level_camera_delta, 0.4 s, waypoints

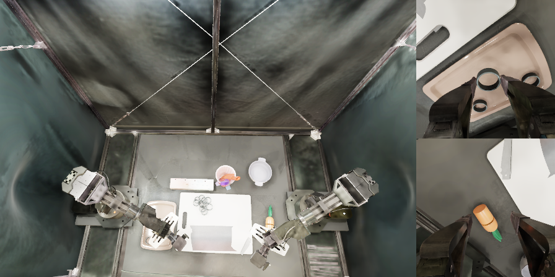R 244 1099 70, 1 100 -1, -82 1 58, 52. L -190 1172 114, -3 100 2, -57 0 -82, 31. Camera 1234, 0 89 45, 100 0 0

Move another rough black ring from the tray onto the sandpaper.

R499499500500500500501 L561494491499503497490
